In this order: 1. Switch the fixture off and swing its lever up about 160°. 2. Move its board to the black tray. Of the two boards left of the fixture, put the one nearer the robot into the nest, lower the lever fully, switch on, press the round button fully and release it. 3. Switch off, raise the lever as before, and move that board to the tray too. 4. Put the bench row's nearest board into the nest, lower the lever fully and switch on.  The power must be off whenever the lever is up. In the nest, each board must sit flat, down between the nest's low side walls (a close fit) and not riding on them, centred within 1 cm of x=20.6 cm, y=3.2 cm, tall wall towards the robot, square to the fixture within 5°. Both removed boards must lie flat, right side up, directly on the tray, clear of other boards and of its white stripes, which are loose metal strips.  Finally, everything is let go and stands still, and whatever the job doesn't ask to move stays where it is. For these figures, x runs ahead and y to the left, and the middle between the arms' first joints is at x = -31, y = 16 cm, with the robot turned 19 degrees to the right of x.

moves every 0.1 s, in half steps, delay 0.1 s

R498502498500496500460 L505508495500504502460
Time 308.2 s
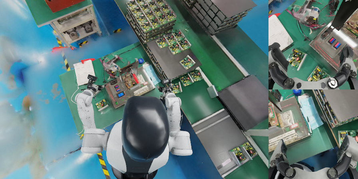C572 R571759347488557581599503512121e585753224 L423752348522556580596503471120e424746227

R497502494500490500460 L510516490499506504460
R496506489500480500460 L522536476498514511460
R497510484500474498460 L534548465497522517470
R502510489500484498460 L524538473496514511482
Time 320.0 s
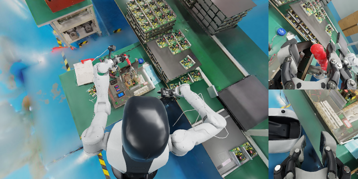C572 R557771325418557500500500600033e633699257 L487718394572528563561430462061e443729282

L500514498
L500514498
L500514498
L500512498
L500512498
L500512498
L500512498
L500512498
L500512498
L500512498
L500502490
L501492482
L482480467
L464468456502502502500
L459468463
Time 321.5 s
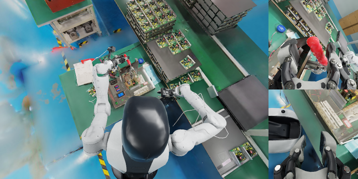C572 R557771325418557500500500600033e633699257 L486716389572531562561430463060e441731280

L458480459504500501500e455516474
L454488449504500501500e443520464
L447496444505502505500
L469498463
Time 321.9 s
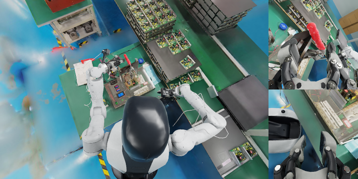C572 R557771325418557500500500600033e633699257 L476713378573530562562432461060e432734274

L473504462505502505500
L472510446505504507500e443512453
L462514438506504509500e428510440
L472514458504502509500
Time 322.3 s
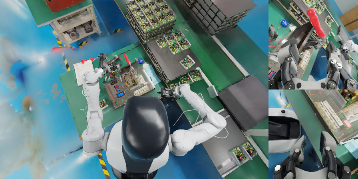C572 R557771325418557500500500600033e633699257 L470715369573532561564436458060e425737266

L480516457505504507500
L474516446508506509500
L466524437508506511500e439500432
L476514460505504507500e440490450
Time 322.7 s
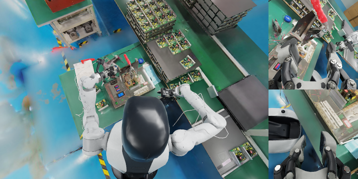C572 R557771325418557500500500600033e633699257 L466718360573533560565441453060e419738258

L485532462504506511500
L492542455508510513500
L487552448510510512500
L490534467507506507500e471492454
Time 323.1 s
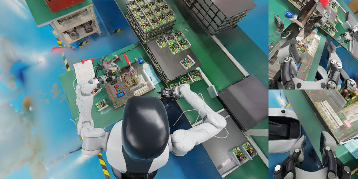C572 R557771325418557500500500600033e633699257 L463725351573536557567448447060e411738248

L498542478508508509500e473490464
L508556476511512514500
L512572474509514515500
L507546482505508507500
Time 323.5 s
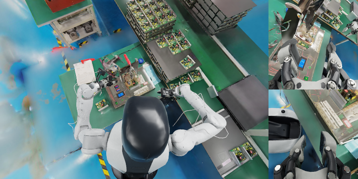C572 R557771325418557500500500600033e633699257 L462735346574538555567458439060e407737240

L510546490505508507500
L517558493510510510500
L523572490510512512500
L517546491505508507500
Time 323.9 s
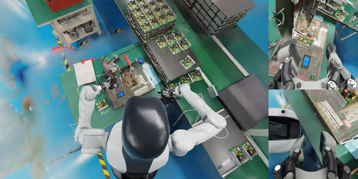C572 R557771325418557500500500600033e633699257 L465746344575541552566468432060e408739236

L517546493505510505500
L519556495510512508500
L525570491508512511500
L519546493505508507500
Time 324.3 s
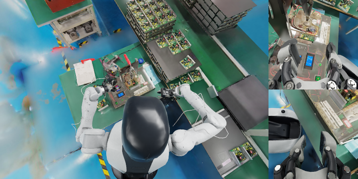C572 R557771325418557500500500600033e633699257 L468758342575544549562476425060e411740235

L517546493507508507500
L519556495510512510500
L525570490508514511500e502500502
L517544495505508505500e487492504
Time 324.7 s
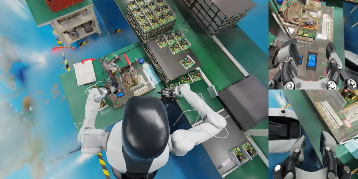C572 R557771325418557500500500600033e633699257 L471769341575547546558485420060e414742234

L517544495505508507500
L522556498510510510500
L530566495510512508500
L522542498505508505500e481488518
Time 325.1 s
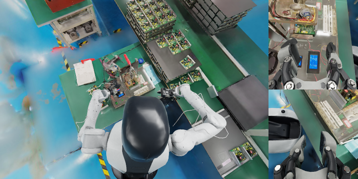C572 R557771325418557500500500600033e633699257 L475781340575550544553494416060e413742235

L523530504503506504500e474484525
L522530508505506505500
L528530507503506504500
L524522508e496494523
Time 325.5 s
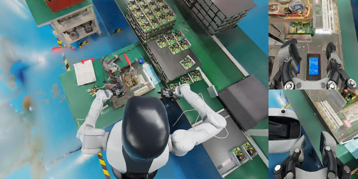C572 R557771325418557500500500600033e633699257 L479788340575551542550498413060e412740239

L518516509502502502500e488490523
L511514504
L509506503
L509502506502502500500
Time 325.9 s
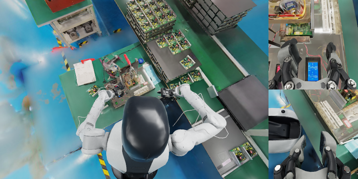C572 R557771325418557500500500600033e633699257 L482792341575552542549500413060e412740242

L512502508e495494515
L514502508e493492518
L511504506
L512504508
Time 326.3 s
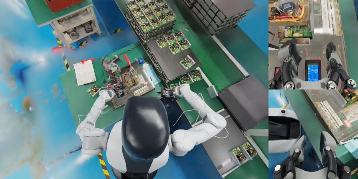C572 R557771325418557500500500600033e633699257 L484794342575552541548500412060e411739244

L507500507
L505496505
L503494504
L503496504
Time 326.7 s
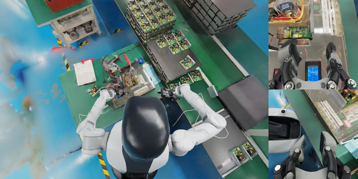C572 R557771325418557500500500600033e633699257 L485794342575552541548500412060e412739245

L503496504
L503496504
L505494503
L505494503
L502496502
L502496502
L502496502
L502496502
L502496502
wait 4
L507502503
L514504508
L527514515
L534518520
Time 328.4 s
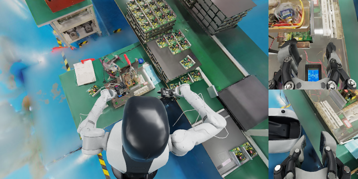C572 R557771325418557500500500600033e633699257 L488795344575551542548500412060e414740247

L531514515500498500500
L523512514
L520512511e509498519
L518510511e507498519
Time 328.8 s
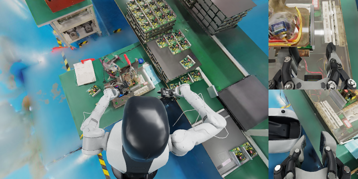C572 R557771325418557500500500600033e633699257 L493796347575551542549500413060e418741250

L516510507
L512510508
L509508506
L507506507
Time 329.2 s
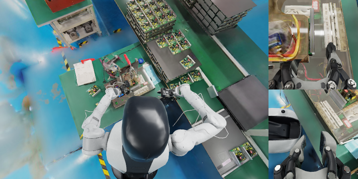C572 R557771325418557500500500600033e633699257 L496798349575551542549500413060e420741253

L509508506
L511508504
L505506503
hold
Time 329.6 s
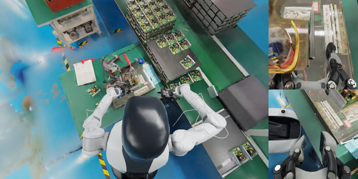C572 R557771325418557500500500600033e633699257 L498798350575551542549500413060e422741254

hold
hold
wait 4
L500500498500500500460
L500500498500500500460
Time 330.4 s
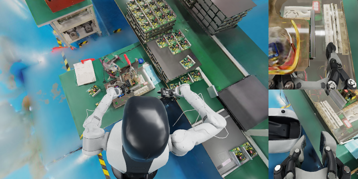C572 R557771325418557500500500600033e633699257 L498799350575551542549500413055e422741254

L500500500500500500460
L500500500500500500470
L500500498500500500483
L498502500500500500493
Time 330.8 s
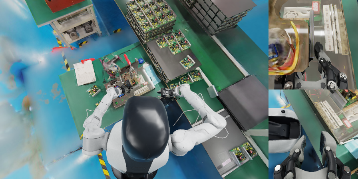C572 R557771325418557500500500600033e633699257 L498799350575551542549500413008e422741254

L498502500500500500493
L498502500500500500493
L505496495
L514492487
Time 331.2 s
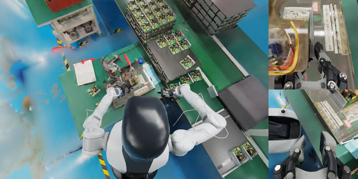C572 R557771325418557500500500600033e633699257 L498799350575551542549501413008e422742254

L528484464
L537478445
L529480456
Re500484510 L524482455500506498493
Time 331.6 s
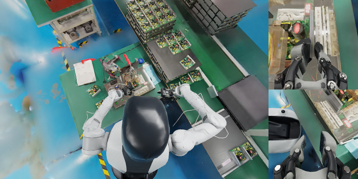C572 R557771325418557500500500600033e633699258 L504797342575552542548501412008e421743249

Re500480510 L525478447500512500493
L524480453500512498493
L509484472502520498493
L497486484502530498493
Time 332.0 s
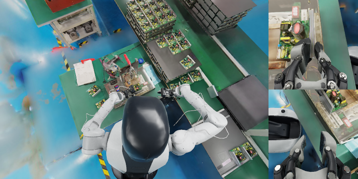C572 R558771325418557500500500600033e633697258 L507794334578552535541500409008e419743246

L492486491502534500493
L493486495502534500493
R486504502500498498500e495486517 L495486495500530500493
R475510507e489486528 L493488497500526500493e478464559
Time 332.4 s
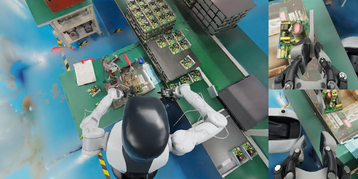C572 R556771325418557500500500600033e633697260 L506793330584552513515500401008e416739254

R455516512501496494500 L496490499502518498493e472464550
R442522516501496492500 L494494501502512502493
R439520513501496494500 L498496500500506500493
R439522513501496494500 L500494502
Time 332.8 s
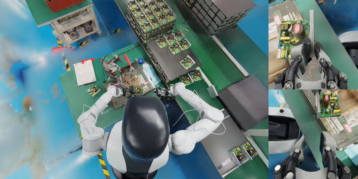C572 R547774328420560498498500600033e629696267 L506792329585552505506500400008e413734261

R438526515499496492500 L501494504e482476522
R431528514499494492500 L502494502e478470526
R457520508 L496496503
R460526503 L500496502
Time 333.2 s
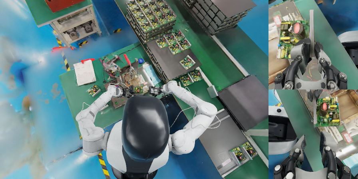C572 R535778331423564496495500600033e622698275 L506792329585552505505500400008e411731264

R456536506499500496500e466506535 L503492504
R449534501e462506537 L503492504e489480516
R464528500 L503492504e487476519
R474526501 L498494502
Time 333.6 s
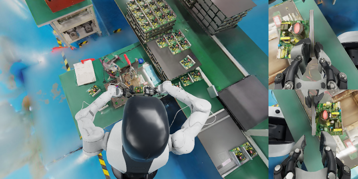C572 R526784332424565496495500600033e616700281 L506792329586551505506500400008e410729266

R477526496 L502494502
R481522495 L502494502
R485518497 L503492504e492484514
R489514496 L503492504e491482516
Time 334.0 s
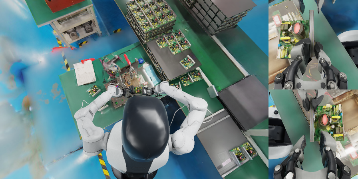C572 R522788332424565496495500600033e613702283 L506792329586552505505500400008e409728267

R491514497 L501494504
R491514497 L502494502
R491514497 L503494504
R491512497e488500510 L503492504
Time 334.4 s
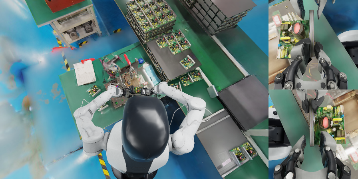C572 R519790332424565496495500600033e611704284 L506792329585552504505500400008e408726269

R496508499e491496508 L501492504e494488509
R500504500 L502492502e494488509
L501494504
L502494502
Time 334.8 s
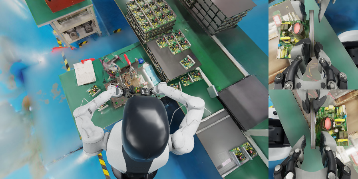C572 R519791331424565496494500600033e610703285 L505792329585552505505500400008e408724270

L503492504
L502494502
L502494502
L502494502
L502492502
L502492502
L502494502
L503496504
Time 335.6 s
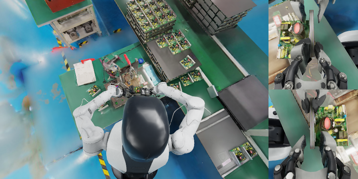C572 R519791332424565496495500600033e610703285 L506792329586551505506500400008e408724270

L503496504
L502496502
L502496502
L502496502
L502496502
L502496502
L502496502
L502496502
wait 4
R500500500500498500467
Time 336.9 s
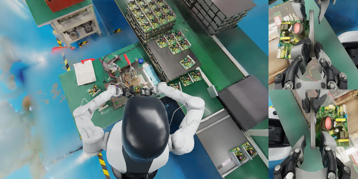C572 R519791332424565496495500600033e610703285 L506791329586551505506500400008e408724270

R500500500500498500467
R500500500500500498480
R500500500500500498493
R500500500502500500493
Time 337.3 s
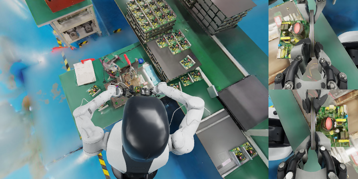C572 R519791332424565495494500600008e610703285 L506791329586551505506500400008e408724270

R500500500502500500493
hold
hold
hold
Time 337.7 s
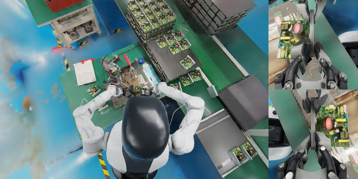C572 R518791332424565496494500600008e610703285 L506791329586551505506500400008e408724270

hold
L500500498500500500540
L498500498500500500540
L484496499500500502540
L469494499501500504525
R508494501498504502493 L447484499501498504512
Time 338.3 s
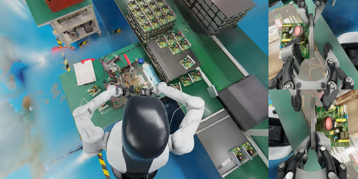C572 R519792331425566496494500600008e610703285 L505789329586550504505500400051e406723269

R516492499498506500493 L432478496500496502505e450460484
R520494500500508500493 L430482494e450458484
R533488500502512500493 L428496484499492506500
R548484497500518500493 L427504477499488504500
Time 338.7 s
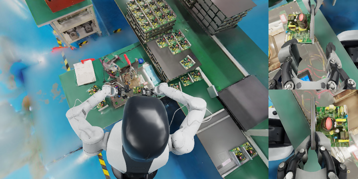C572 R522790331425566499499500600008e613702283 L495784328587550507507501400059e398717266

R559482498500522500493 L421510469499486504500
R538488497500514500493 L445512477499490504500
R542488495500514500493 L445512477499488504500
R554482496500520500493 L436510473500486502500
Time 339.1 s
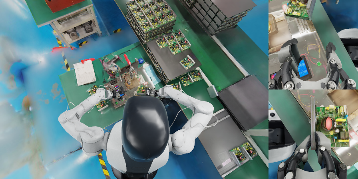C572 R531787330425565509512500599008e622699275 L483783323585550514516501401059e389711258

R571480497500526498493 L419516466499484504500
R546486498500518500493 L442516474499488504500
R544484494500516500493 L445514475499488504500
R554482494500520500493 L436512471498486502500
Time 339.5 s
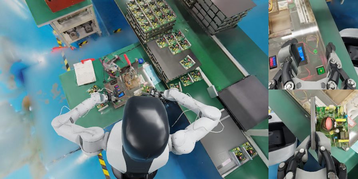C572 R542785330427566518525500597008e629697267 L472784319584550521524501403059e384706251

R570480496500526498493 L421516465497484505500
R546486498500518500493 L444516473497488505500
R544486494500516500493 L444514473498488502500
R554484492500520500493 L435512469498486502500
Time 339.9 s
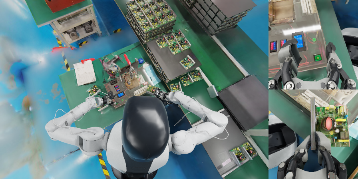C572 R552782329431566528538500592008e634694257 L462784315582550529533501406059e380699245

R570484494500526500493 L418518462497484505500
R546488496500518500493 L444514471497490505500
R546488494500516500493 L444518471497490505500
R555486490500520500493 L435516469498488502500
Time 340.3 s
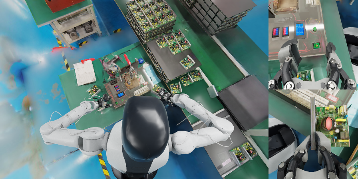C572 R563780327435566538551501586008e638692247 L451785310579550536541501409059e378693240

R571486489500526498493 L420522462497486505500
R545490492500516500493 L440520472497488505500
R543490492502516500493 L442522472497490505500
R555488488502522500493 L435526467499492504500
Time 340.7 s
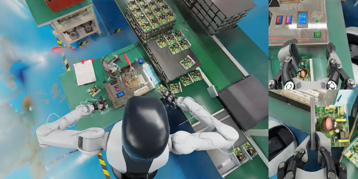C572 R575777325442567547563500578008e640689236 L439786305576549542549500413059e376688237

R569490486500526500493 L420532462497490507500
R547494488498516500493 L442526470497494505500
R547494488500516500493 L444528469497496505500
R554492484500522500493 L437534467499496504500
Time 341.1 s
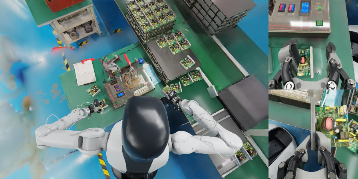C572 R585776323449567554572500569008e641688228 L429790300574549546552500415059e376686236

R568492482500526500493 L428544460497496505500
R544496484500516500493 L448534469497496505500
R548498483500518500493e497478472 L452534470497498505500
R559496477500522500493e494474467 L448536469
